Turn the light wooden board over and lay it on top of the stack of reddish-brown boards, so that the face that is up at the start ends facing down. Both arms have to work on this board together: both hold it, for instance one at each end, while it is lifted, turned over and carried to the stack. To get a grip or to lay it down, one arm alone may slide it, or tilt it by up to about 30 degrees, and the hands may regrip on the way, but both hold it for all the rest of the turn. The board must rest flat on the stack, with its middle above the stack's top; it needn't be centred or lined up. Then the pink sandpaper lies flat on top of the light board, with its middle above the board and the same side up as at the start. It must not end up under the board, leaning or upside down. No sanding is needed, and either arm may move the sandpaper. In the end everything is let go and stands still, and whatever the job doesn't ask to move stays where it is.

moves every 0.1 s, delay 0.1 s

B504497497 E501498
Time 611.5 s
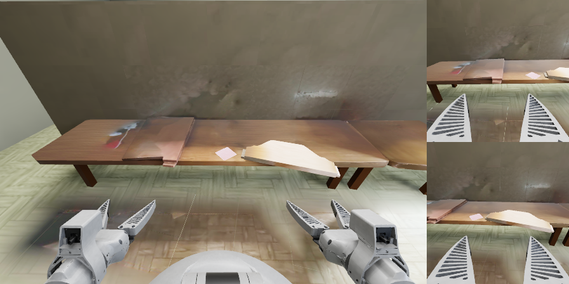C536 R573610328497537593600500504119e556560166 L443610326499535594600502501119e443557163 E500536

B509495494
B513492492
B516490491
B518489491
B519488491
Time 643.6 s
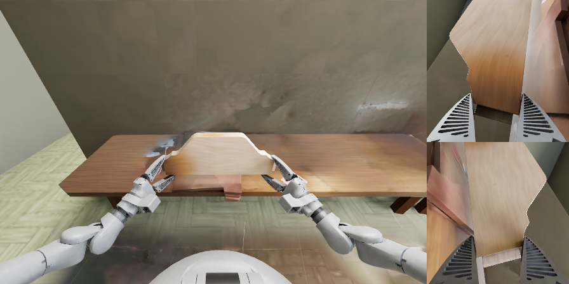C536 R562633391450493587522403504098e616588252 L454633390548492587523597496098e397576263 E500536

L502499499 B494522506
L502499499 B495517504
L502499499 B496512502
L502499499 B497507501
L502499499
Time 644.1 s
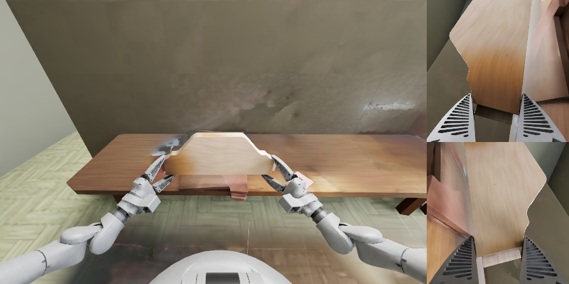C536 R562633391450493587522403504098e616588252 L454633390548492587523597496098e397576263 E500536

L502499499
L502499499
L502499499
R496504499 L499503498
R494508498 L497507497
R491516497500499500490 L494514494501500500490
R490519497 L493518494
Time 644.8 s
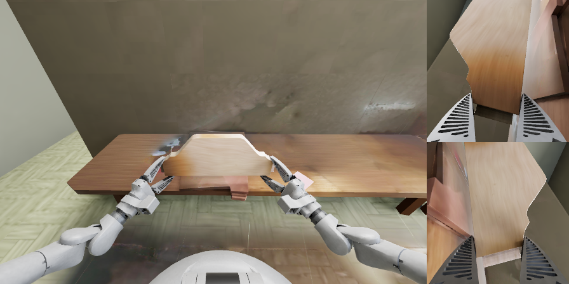C536 R560635391450493586522403504098e614590252 L453635389548492587524597496098e398577264 E500536

R491516498 L495514496
R494513499501499501490e483512503 L497511498
R495513498e482513504 L499511498e510511501
R497513499 L500511498501500500490e511511500
R497512498 L501513496
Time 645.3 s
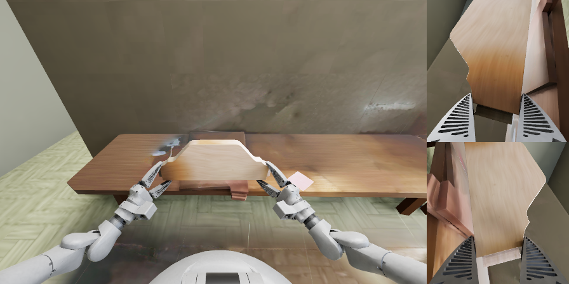C536 R557642390449491586523403503098e607595255 L450642388548491587523597498098e402581266 E500536

R497508499 L501509497
R498506499 L501505499
R498506499 L502505499
R499506499 L502505499
R499506499e490506499 L502505500
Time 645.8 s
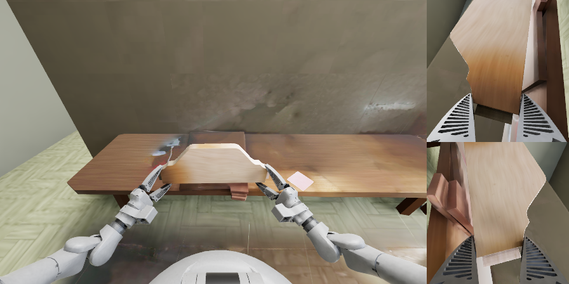C536 R557646390449491586523403503098e603597256 L449646387547490588524597498098e405583267 E500536

R499505499e490506498 L502504500e505505498
R500508497 L504505499e504505496
R498509496 L503508496
R499506497 L503506496
R498504497 L502503497
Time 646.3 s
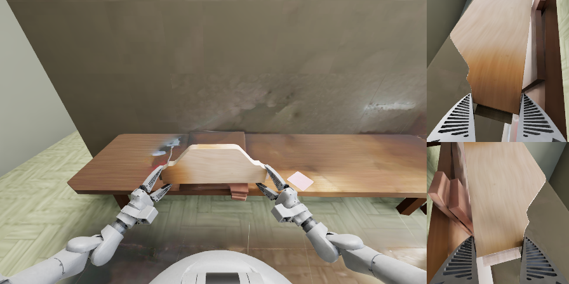C536 R557647391450491586523403503098e600598257 L449647387547490588524597498098e407585267 E500536

R498503497 L502502497
R498503498 L502502498
R498503498 L502502498
R499502498 L502502498
R499501498 L502501499
R499501498 L502501499
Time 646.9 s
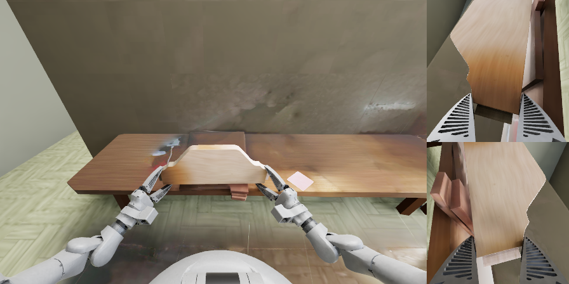C536 R557647390449491586523403503098e600598257 L449647387547490588524597498098e407585268 E500536

R499501498 L502501499
R499501499 L502501499
R499501499 L502500499
R499501499 L502500499
R499501499 L502501499
R498501499 L502501499
R498501499 L502501499
R499502499 L502501499
R498502499500500499518 L502501499
R498501499500500499518
R500502499499500499512
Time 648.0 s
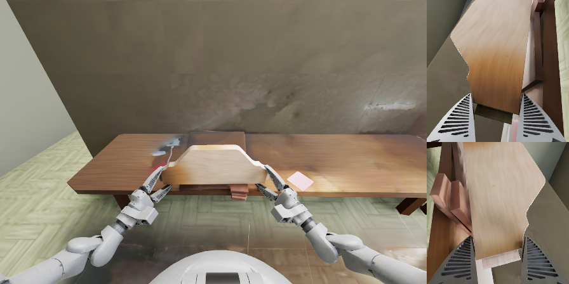C536 R556647390449490585523403503108e600598257 L450647387548491587524597498098e407585267 E500536

R505504500 L498499501
R506503501 L498499501
R504501502 L498499501
R507499500500502499500 L498499501
R510498499500503499500 L498499501
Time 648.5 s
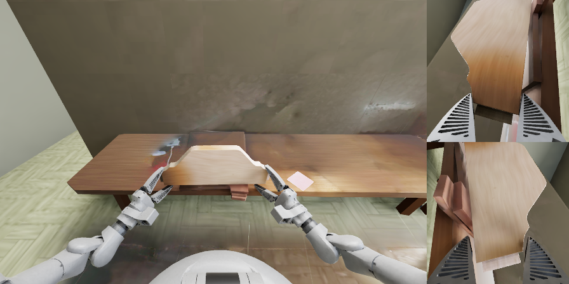C536 R556647390449492586522403504114e601598255 L450648386548491587524597497098e407585267 E500536

R517499494500505497500 L498498501
R524498492499508495500 L498498501
R526499491496508493500 L498498501
R527498491494507493500e523486467 L498499501
R521497494490505494500e526481473
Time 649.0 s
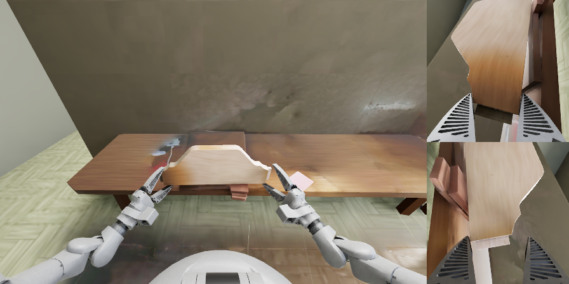C536 R567645389459497591515401504114e610594246 L450648386548491587524597497098e407585267 E500536

R513500495486503495500
R506498499483499495493
R503496503482498495493
R502494505482498496493
R502493506481498496500
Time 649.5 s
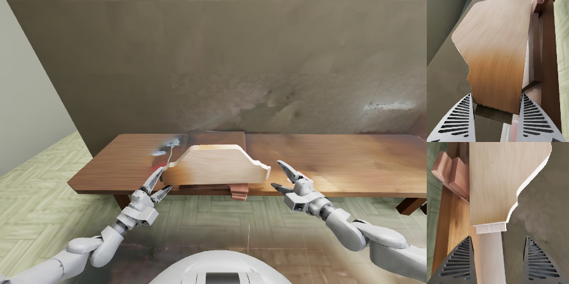C536 R572644390463525589508405530106e623582240 L450648386548491587524597498098e407585267 E500536

R502492507481497495495
R502488510483497495500e508486517
R503486511483498496495e502495520
R500489509482499497500
R497483509483499498500
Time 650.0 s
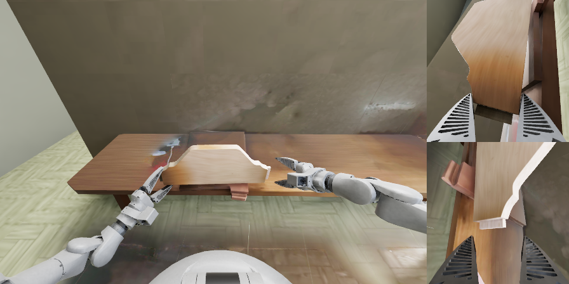C536 R574643392463558573500422562098e628574249 L450648387548491587524597498098e407585268 E500536

R494478510483499498500
R490477507483499499495
R487472508484500500495e483504545
R485472506483500500495e480501549
R483473505483500500500
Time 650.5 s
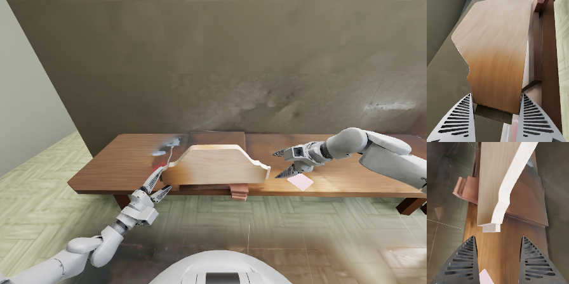C536 R570637392464582544497452587091e622573270 L450648387548491587524597498098e407585268 E500536

R484469508484500500500
R483469508484500500500
R478468507485500501500e482466551
R473467506486499502500e492449546
R476460510491500503496
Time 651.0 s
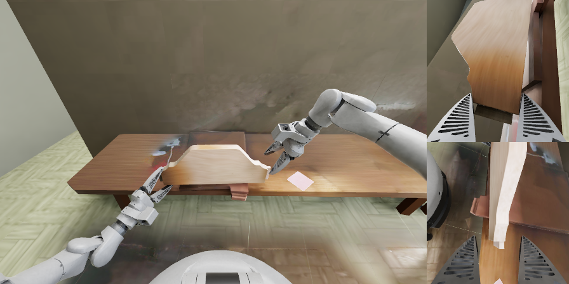C536 R560631389463592516496481598089e612567291 L450648387548491587524597498098e407585268 E500536

R475457514496501504496
R474472504495500504500
R473477501495499504500e491475517
R470476501496499504500
R467475503497500505500
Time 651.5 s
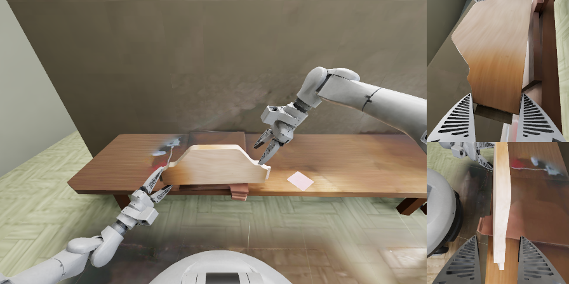C536 R547618390457590505497494600085e608551304 L450648387548491587524597498098e407585268 E500536

R479486500498500503500
R479491498497499502495
R472492497496499503495e488486511
R474490499497499503500e491486509
R479494504500500502492
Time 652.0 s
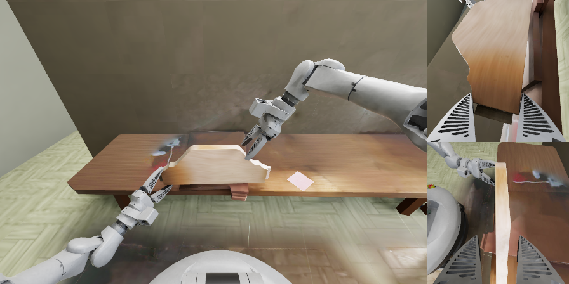C536 R533613388451587498497500600080e602547309 L450648387548491587524597498098e407585268 E500536

R480501503500500501492
R482505499
R489505498e497492503
R492507498499500500493e499491502
R493499505501499500493
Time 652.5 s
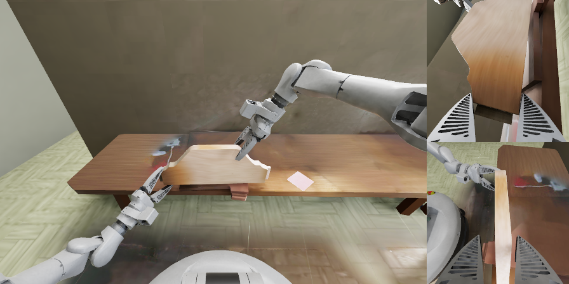C536 R525615388450586497497502600070e599545312 L450648387548491587524597498098e407585268 E500536

R492501503
R494503500
R495503500e502493500
R497504499e503491500
R496497504
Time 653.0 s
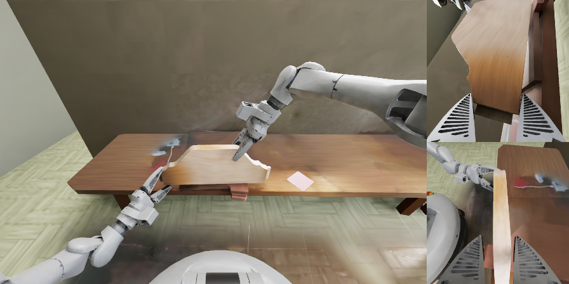C536 R522617389450586497497502600064e597543313 L450647387548490587524597498098e407585268 E500536

R496498502
R496501500
R497502500
R498502499
Re504494499
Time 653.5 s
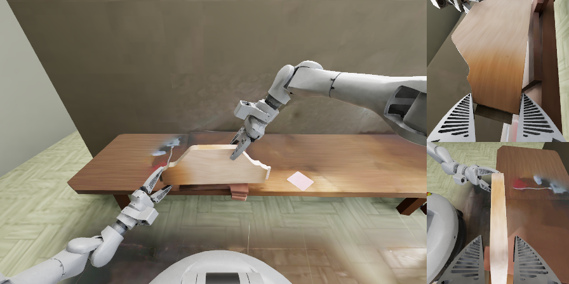C536 R520616390450586497497501600064e596542313 L450647387548490587524597498098e407585268 E500536

R500501498e504494499
R500495503
R500496502
R500497500
R500498500
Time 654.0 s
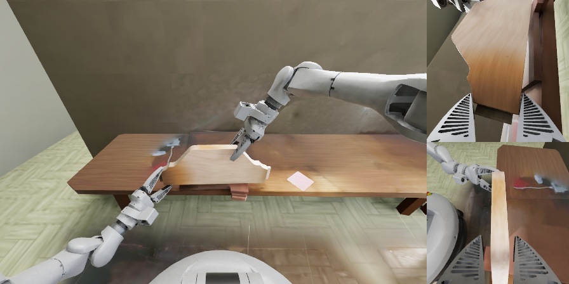C536 R520617389450586497497502600064e596541313 L450647387548490587524597498098e407585268 E500536

hold
hold
hold
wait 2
R501500500500500500460
R500500500500500500460
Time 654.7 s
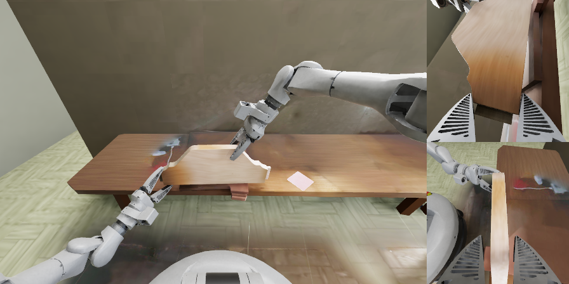C536 R520617390450586497496501600054e597540313 L450647387548490587524597498098e407585268 E500536

R500500500500501500460
R500500499500500500461
R500500500500500500461
R500500500500500500461
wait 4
L500499500500500500518
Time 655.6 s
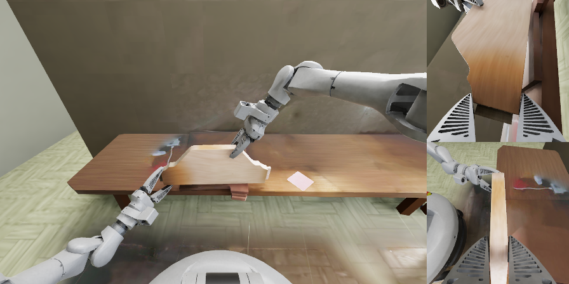C536 R520617390450586497496501600040e597540313 L450647387548490587524597498098e407585268 E500536

L500499500500500500518
L500500500500500500513
L499502499
L499502499
L500502499
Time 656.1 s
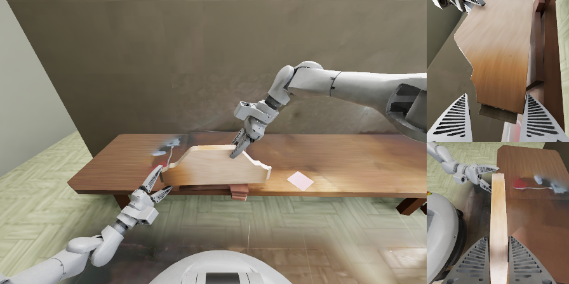C536 R520617390450586497496501600040e597540313 L450647387548490587524597498115e407585267 E500536

L500502499
L497501498499499501500
L493500496499497502500
L482498493500494504500
L475498490500492505500
L472498489497491506500
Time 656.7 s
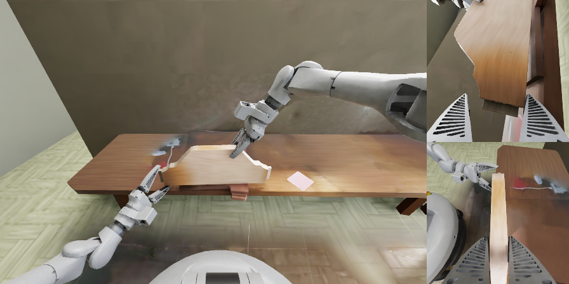C536 R520617390450586497496501600040e597540313 L446646386543492590521598499116e403584261 E500536

L472499490494491506500e479487460
L478498493490494506500e477479466
L488504493485497505500
L493500498483500505492
L496498501481502504492
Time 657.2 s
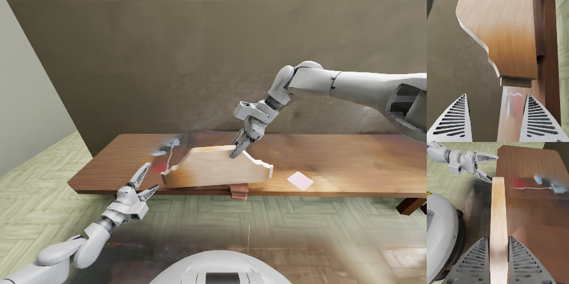C536 R520617390450586497496501600040e597540313 L435643385533510594513598485113e393574247 E500536

L497497503481502504494
L497497504481502504500
L497496505481502504495
L496494506481502504500
L496490509482502504495e497487507
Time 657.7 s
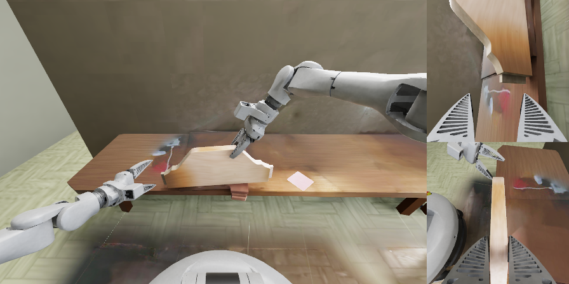C536 R520617390450586497496501600040e597540313 L434642387534544583508587451102e385557249 E500536

L496488511483502504500e500497509
L501488508482501502500
L503483509483500502500
L507476509484500501495
L511474508483500500495e508505530
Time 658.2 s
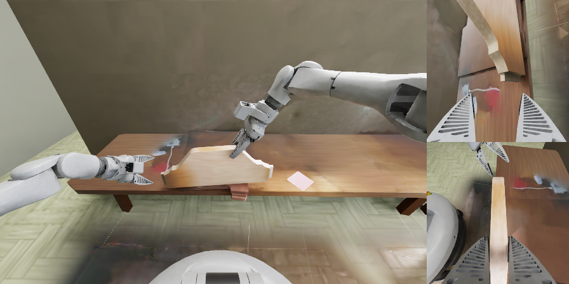C536 R520617390450586497496501600040e597540313 L434640389534572561501565424096e385552257 E500536

L512471508483499499495e510504536
L514471508484499499500
L514470509484499499500
L514470509484499499500
L520468509485499498500e516467548
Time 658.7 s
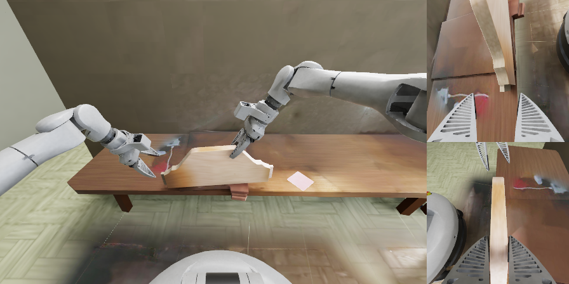C536 R520617390450586497496501600040e597540313 L440631387534588533502534406089e391551276 E500536

L525469507486500497500e515446547
L521462512491499496500
L523460515495498494500
L525474507495500494500
L526480504496500495500e513478517
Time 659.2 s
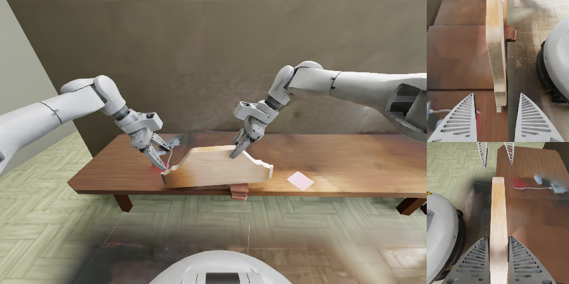C536 R520617390450586497496501600040e597540313 L454622387541590512503512401089e398535294 E500536

L531479503496500494500
L534480503496500493500
L521490500497500495500
L522494500497501496492
L529495498496501495492e514490513
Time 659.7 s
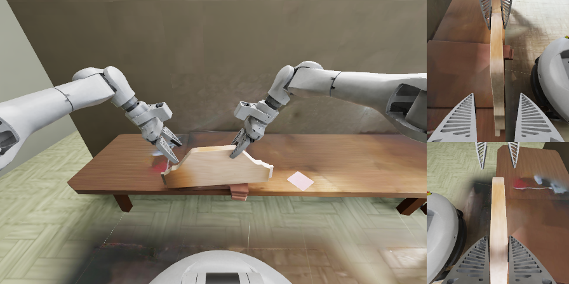C536 R520617390450586497496501600040e597540313 L467615388551586505503504400087e404530301 E500536

L527494500497501496500e512489511
L521496504499500498492
L521502503500500498492
L519506500
L512506498e508493506
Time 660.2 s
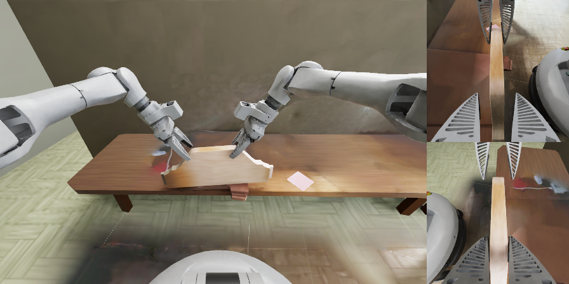C536 R520617390450586497496501600040e597540313 L479614389555583502503501400072e409527305 E500536

L510506498498500500493e508490506
L508498505501500500493
L509501504
L507504500
L506505498
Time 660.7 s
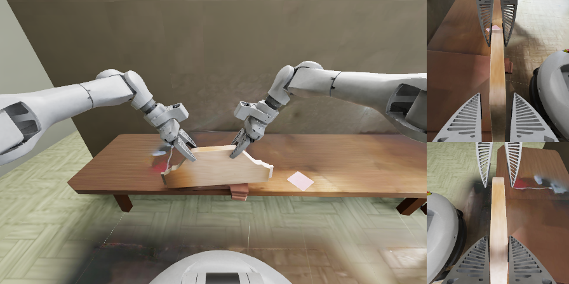C536 R520617390450586497496501600040e597540313 L484616389556583502503501400064e412526307 E500536

L504505498e506493503
L504506498e506491504
L504497504
L505499503
L503501500
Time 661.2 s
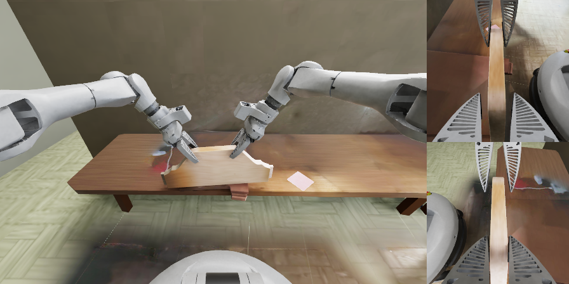C536 R520617390450586497496501600040e597540313 L486618389556583502503500400064e413524309 E500536

L502501499
Le503496502
Le503496502
L501497502
L501498501
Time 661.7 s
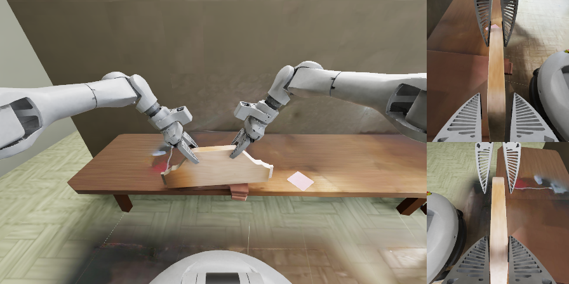C536 R520617390450586497496501600040e597540313 L487619389556583502503500400064e414523309 E500536

hold
hold
hold
hold
hold
hold
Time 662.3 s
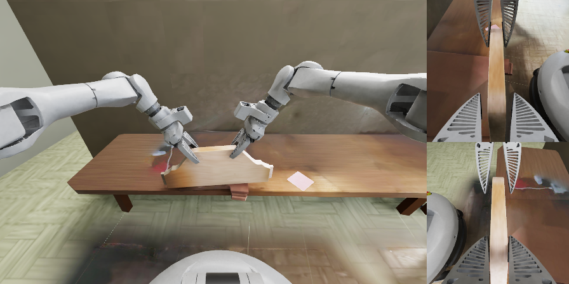C536 R520617390450586497496501600040e597540313 L487619389555583502503500400064e414523309 E500536

hold
L500499500500500500460
L500499500500500500460
L500500500500500500460
L500500500500500500462
L500499500500500500462
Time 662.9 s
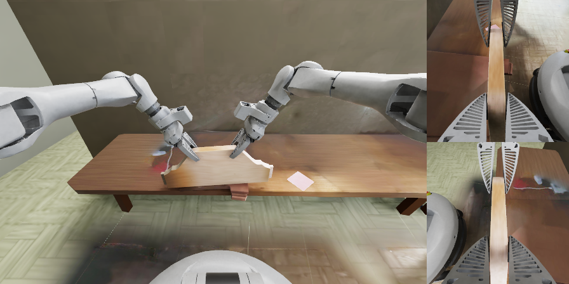C536 R520617390450586497496501600040e597540313 L487619389555583501503500400039e414523309 E500536

L500499500500500500462
R500497500 L500497500
R500495500501500500490 L500495500
R500491500503500500490 L500491501502500500490
R500488501504500500490 L499489501504500500490
R498487502506500501490 L498488502507499500490
R498487502508500501490 L498487503509499500490e482489486
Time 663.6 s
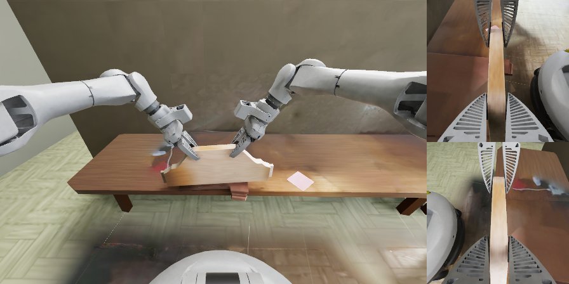C536 R520615389450587500496497600040e600539312 L486617389555583504503503400039e412522307 E500536

R498490503511500501490e523490487 L498490503511499500490e479491482
R498493503513499500490e525492485 L498491504513500500490
R498496502514499500490 L498496502514500500490
R497499501515499501490 L497500500515499500490
R497504499515499501490 L497504498514499499490
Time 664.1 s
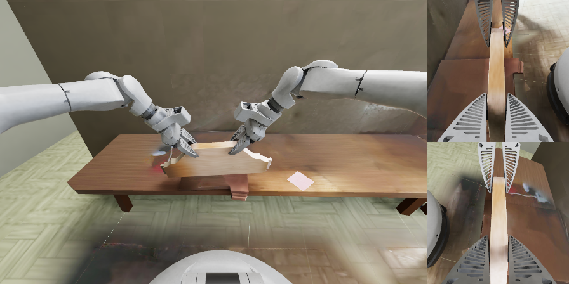C536 R519612391449584519496476597040e611538305 L485614391554581523504525403039e401520298 E500536

R498507497514499500490 L497506497514500500490
R498509497514499500490 L498507497514500500490
R499510497514499500490 L498508496514500500490
R499511496514499500490 L499509495514500500490
R498512497515499500490 L498510495515500500490
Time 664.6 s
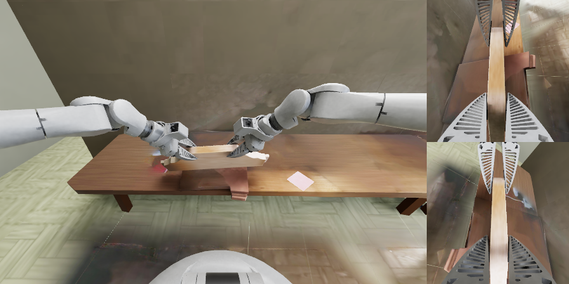C536 R518615391448576539494452587039e620542295 L484618391553572544505549413039e393524288 E500536

R498513496515499500490e511519478 L498511494515500500490
R498514495514499501490e510520478 L498512493514500500490
R499516493514499501490 L499513492514500500490
R499516493514499500490 L499514492514499500490
R498516493514499500490 L498515491514499500490
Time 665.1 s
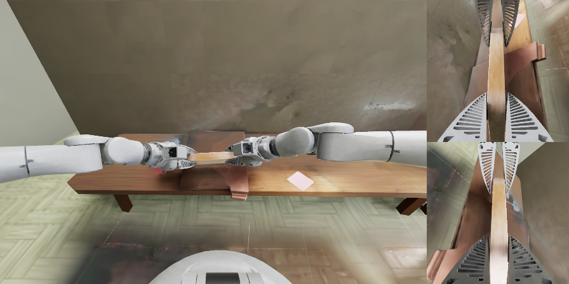C536 R516622389447561558493428570039e625551285 L482624389552557564506572431039e389531280 E500536

R498516493515499500490 L498515491514500500490
R498518491515499500490 L498517490514500500490
R499519491514499500490 L498518489514500500490
R499520490514500500490 L498519489514499501490
R499520490515500500490 L498519489514499501490e505530499
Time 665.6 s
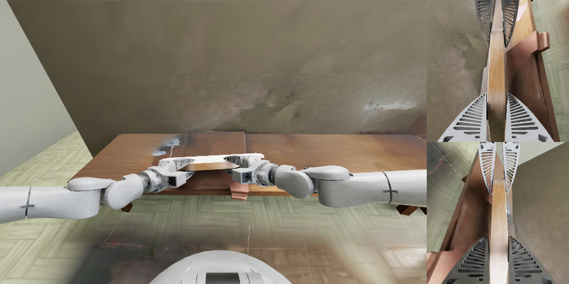C536 R515629386445546570493414551039e626558279 L481631385551540576506586450039e389540279 E500536

R498521489515500500490 L498521488514499500490e508533500
R498523487514499500490 L498524485514499500490
R498523487514499500490 L498523485514499501490
R498521488515499500490e486531488 L498521487514499501490
R498522487515499500490e484533487 L498523486514499501490
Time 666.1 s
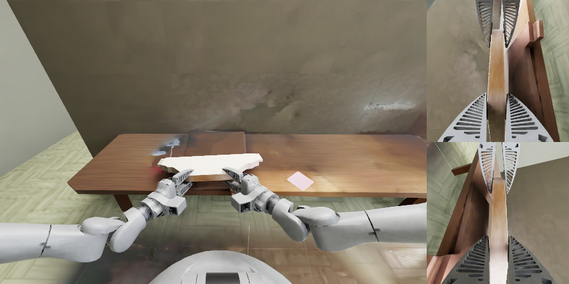C536 R513639381443523579493403524039e621571274 L479641380549517585507597477038e395558280 E500536

R499524485515500500490 L499524485515500501490
R498524485514500500490 L498524485514499501490
R498521488512500499490 L498521487512499501490e522540489
R499512493508500499490 L500513492507499501490e512527485
R499511494506499499490 L499514490505500500490
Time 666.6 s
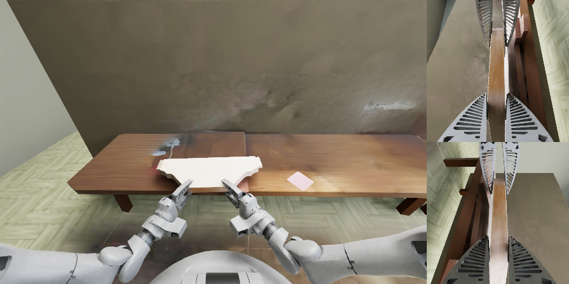C536 R512649375443507582494400504039e612584270 L479650375548500588505600497038e404574280 E500536

R500510495506500500490e486518486 L500513491505500500490
R499508496506500500490e486519484 L500510494505500500490
R500509494504500500490 L500510496503500500490e509517486
R499507495 L500508497e505515484
R499506497 L499509493501500500490
